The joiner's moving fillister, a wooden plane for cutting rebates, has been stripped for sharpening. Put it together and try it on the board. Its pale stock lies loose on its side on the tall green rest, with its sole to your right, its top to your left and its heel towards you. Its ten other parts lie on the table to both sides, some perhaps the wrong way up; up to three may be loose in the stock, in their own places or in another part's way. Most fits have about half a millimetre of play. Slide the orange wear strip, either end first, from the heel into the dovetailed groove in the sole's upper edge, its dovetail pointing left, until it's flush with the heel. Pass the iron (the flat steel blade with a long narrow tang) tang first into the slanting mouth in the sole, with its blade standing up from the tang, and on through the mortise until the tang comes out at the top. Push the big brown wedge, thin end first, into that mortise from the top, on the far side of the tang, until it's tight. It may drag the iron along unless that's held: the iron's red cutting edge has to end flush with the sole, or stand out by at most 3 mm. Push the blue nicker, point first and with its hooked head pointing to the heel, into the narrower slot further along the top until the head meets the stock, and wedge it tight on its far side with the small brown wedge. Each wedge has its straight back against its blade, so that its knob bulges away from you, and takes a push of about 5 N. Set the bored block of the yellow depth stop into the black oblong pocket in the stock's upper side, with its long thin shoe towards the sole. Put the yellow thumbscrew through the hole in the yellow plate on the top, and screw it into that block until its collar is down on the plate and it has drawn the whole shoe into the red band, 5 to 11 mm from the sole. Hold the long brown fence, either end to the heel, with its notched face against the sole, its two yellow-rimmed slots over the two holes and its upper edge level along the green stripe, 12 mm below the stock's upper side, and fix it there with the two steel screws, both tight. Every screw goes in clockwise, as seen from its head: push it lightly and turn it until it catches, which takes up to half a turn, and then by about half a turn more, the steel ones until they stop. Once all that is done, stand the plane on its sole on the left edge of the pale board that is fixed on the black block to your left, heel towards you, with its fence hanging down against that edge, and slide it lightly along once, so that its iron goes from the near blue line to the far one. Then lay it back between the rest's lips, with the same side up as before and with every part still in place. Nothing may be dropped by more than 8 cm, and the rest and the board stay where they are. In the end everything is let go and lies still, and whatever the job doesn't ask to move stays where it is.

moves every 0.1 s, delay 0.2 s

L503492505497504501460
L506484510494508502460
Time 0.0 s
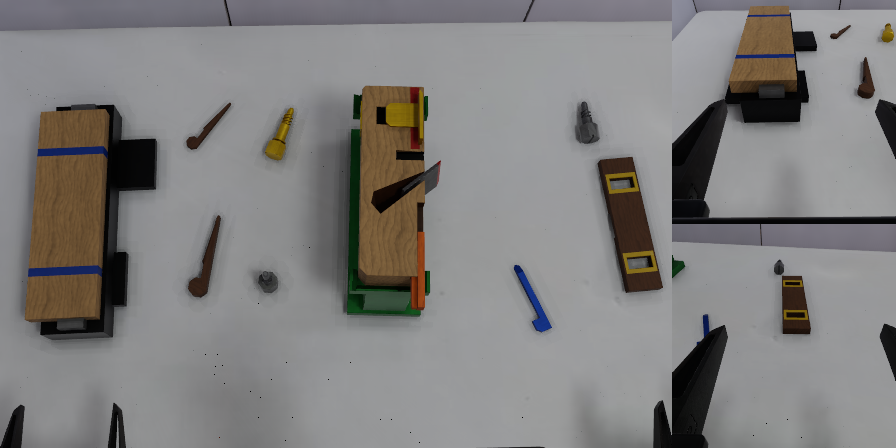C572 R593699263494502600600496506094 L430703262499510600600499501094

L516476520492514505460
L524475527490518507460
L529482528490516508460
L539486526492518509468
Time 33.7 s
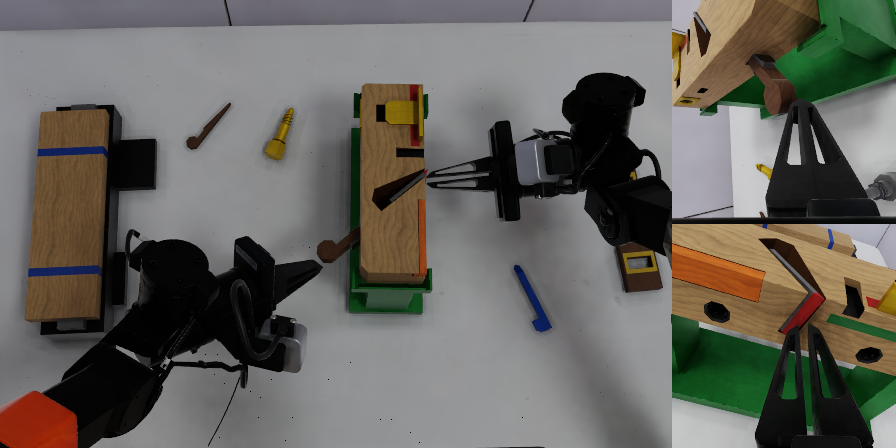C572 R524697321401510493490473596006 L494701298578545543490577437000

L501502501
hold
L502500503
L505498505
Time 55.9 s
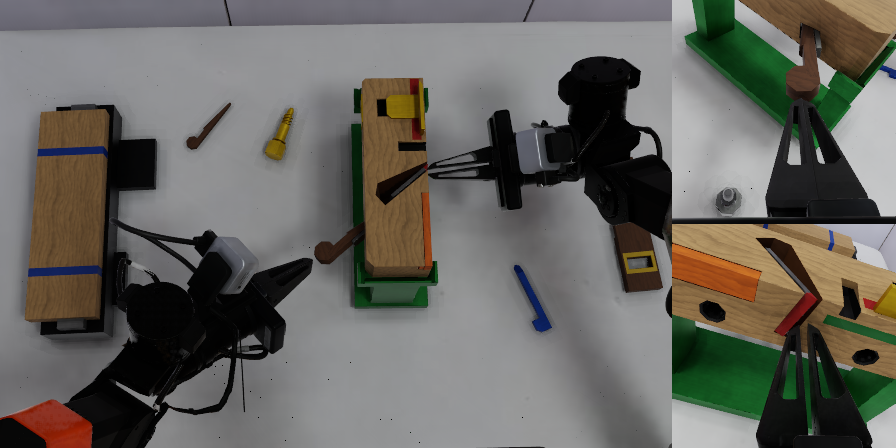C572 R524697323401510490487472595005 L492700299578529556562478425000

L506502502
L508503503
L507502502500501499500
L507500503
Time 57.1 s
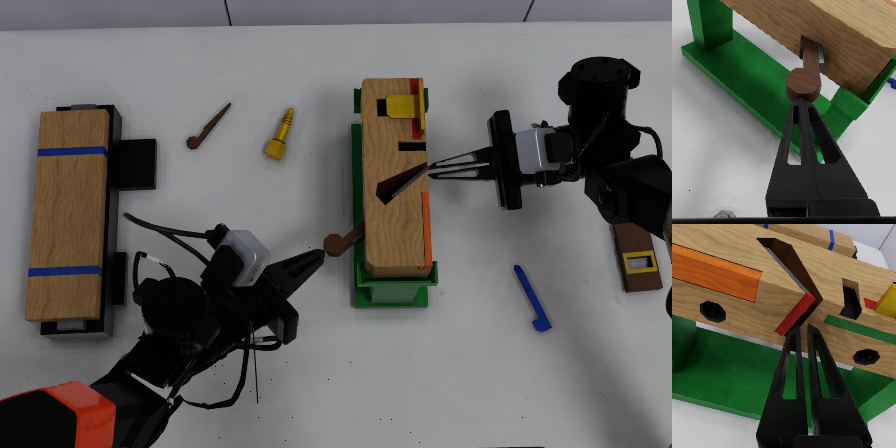C572 R524697323401511490487472595005 L496701301578527557562478425000

L505497501
L505498501
L505498501
L505498501
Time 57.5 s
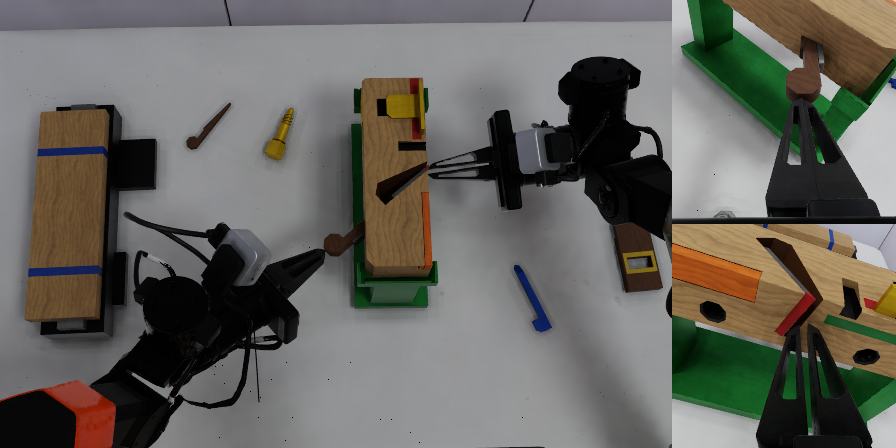C572 R524697323401511490487472595005 L496701302578527557562478425000

L505498501
L505498501
L505498501
L505498501
L505497502
L505498501
L505498501
L505498501
L505498501
R506498500 L500498498
R513497501 L494498495500500499500
R515494504496502498524 L491498493
R516492510494506496524 L491498491
R513494510491509492512 L494497494
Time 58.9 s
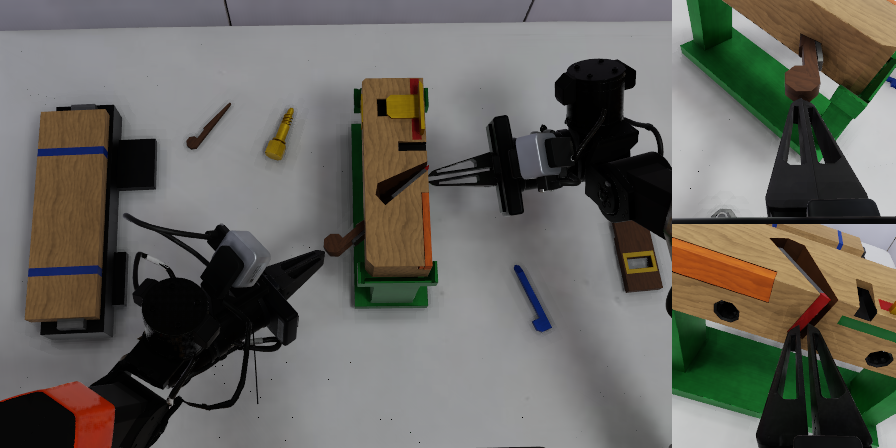C572 R525698321402511487484474595010 L495701301578527557562478425000

R510498510488511490500 L497498497
R509502507487511489500 L499499498
R509504506488511489500
R509506504488511489500
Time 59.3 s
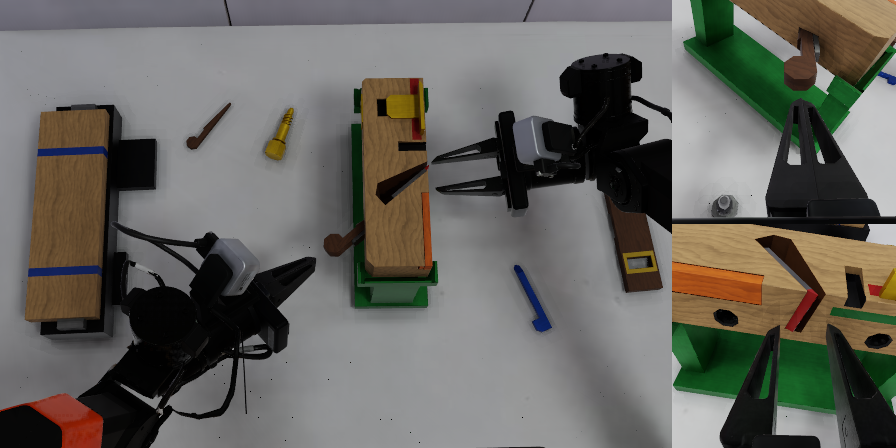C572 R526698322403523494492493599028 L493700299578527557562478425000

R510506503488511489500
R511507502488511489500
R511508501488511488500
R513508500488511488500
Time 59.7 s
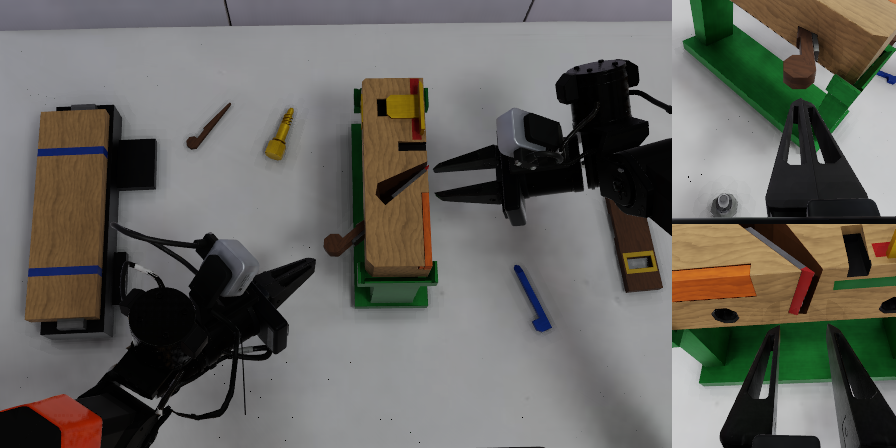C572 R527701321408539500505512599028 L493700299578527557562478425000

R514508499489511489500
R515509499489512488500
R515509498489512488500
R516509496489512488500
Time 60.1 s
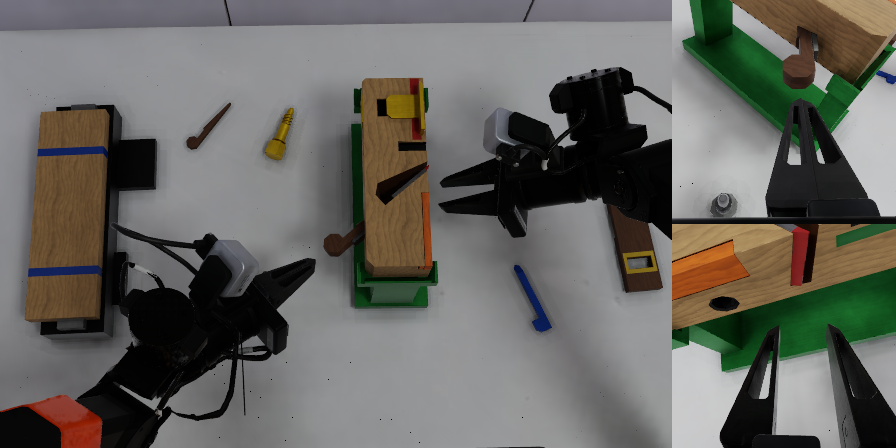C572 R529706319417555503521527594028 L493700299578527557562478425000

R518508496490512488500
R519508495491512487500
R519508494491512487500
R520507493491512487500
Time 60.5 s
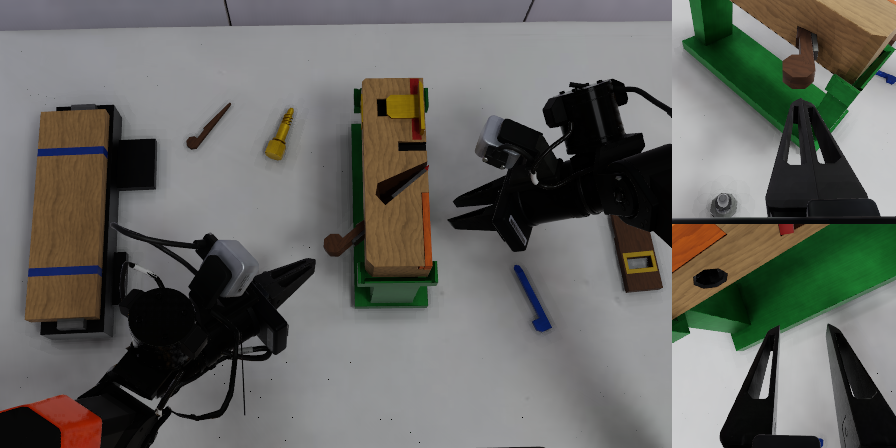C572 R534711315429570504540535585028 L493700299578527557562477425000

R521507493491512487500
R522506492492512486500
R522505492493512486500
R523504491494513486500
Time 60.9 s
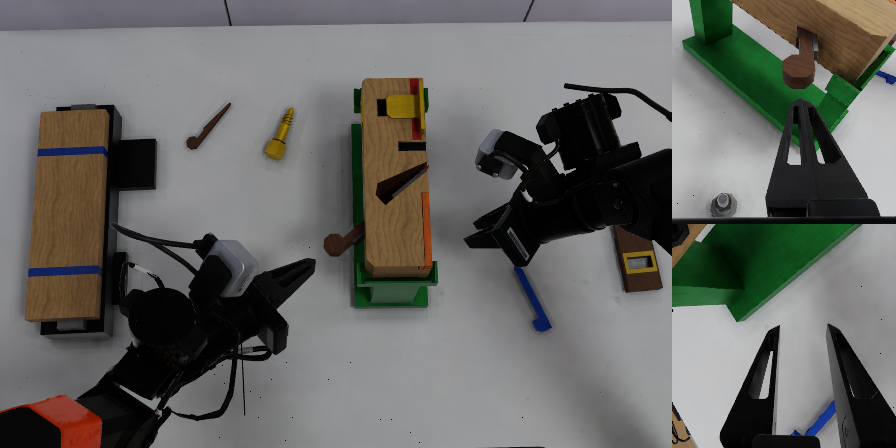C572 R540715310445584503558536573028 L493700299578527557562477425000

R524503491494513486500
R525503489494512485500
R525503488494512485500
R523501490496512486500
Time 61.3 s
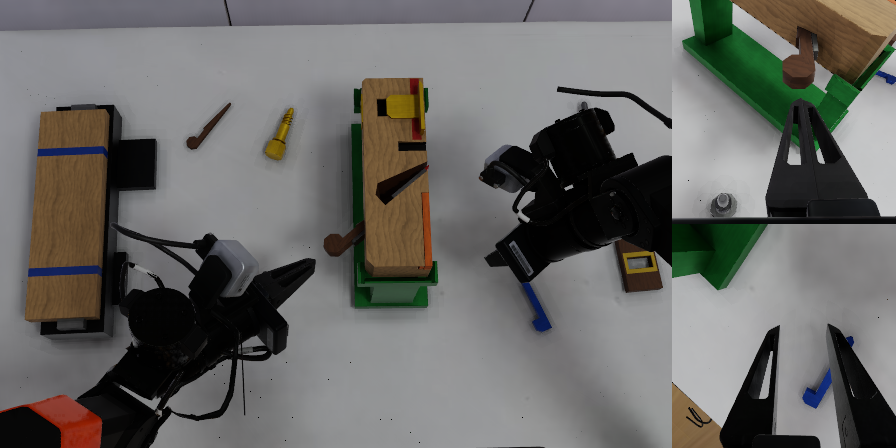C572 R546717305462592501573529562028 L493700299578527557562477425000

R521499492498510487500
R518499495499508490500
R514499496499507492500
R513499498499507493500
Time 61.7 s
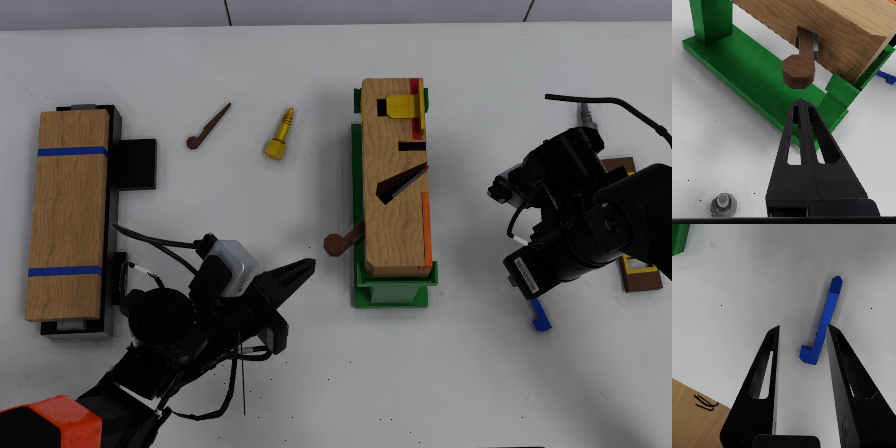C572 R553718299482598499585516550028 L493700299578527557562477425000

R511499498500506493500
R511499500500506494500
R509499500500505496500
R508500500501506495500
